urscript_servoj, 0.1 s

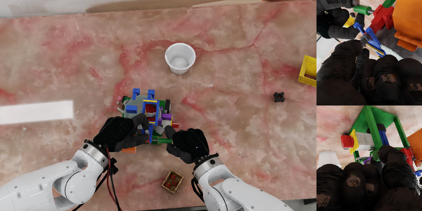R joints -94 -40 44 -118 -38 26 -13, 367 -72 134, 21 79 -57, -98 17 -13, 11, tips 19 -133 194, 12 -158 193, 8 -122 129, 21 -120 123, 32 -118 111. L joints 43 -38 3 -113 -4 11 31, 379 -20 198, -8 -96 -28, 100 -6 -8, 7, tips 1 131 184, -4 156 186, -1 122 126, 9 123 120, 18 125 100. Camera 79 -20 1214, 34 -3 -94, -9 -100 0
servoj([-1.6470, -0.6942, 0.7604, -2.0657, -0.6670, 0.4454, -0.2226]) # right
rq_move(227) # right
set_thumb([0.019, -0.133, 0.194]) # right
set_index([0.012, -0.158, 0.193]) # right
set_middle([0.008, -0.122, 0.129]) # right
set_ring([0.021, -0.120, 0.123]) # right
set_little([0.032, -0.118, 0.111]) # right
servoj([0.7493, -0.6569, 0.0465, -1.9722, -0.0780, 0.1946, 0.5372]) # left
rq_move(236) # left
set_thumb([0.001, 0.131, 0.184]) # left
set_index([-0.004, 0.156, 0.186]) # left
set_middle([-0.001, 0.122, 0.126]) # left
set_ring([0.009, 0.123, 0.120]) # left
set_little([0.018, 0.125, 0.100]) # left

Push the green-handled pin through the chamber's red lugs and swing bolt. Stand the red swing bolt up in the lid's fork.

servoj([-1.6397, -0.7071, 0.7529, -2.0643, -0.6719, 0.4469, -0.2173]) # right
rq_move(248) # right
set_thumb([0.018, -0.133, 0.194]) # right
rq_move(255) # left
set_thumb([0.001, 0.132, 0.184]) # left
set_middle([-0.001, 0.122, 0.125]) # left
